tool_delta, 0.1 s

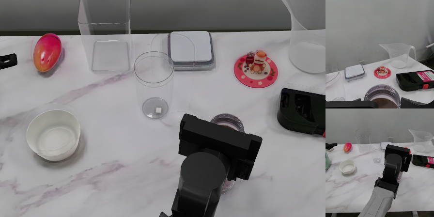R 107 624 392, 36 8 93, 93 1 -36, 72. Camera 813, 0 81 58, 100 0 0

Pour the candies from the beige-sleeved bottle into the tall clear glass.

R501500508499506500500
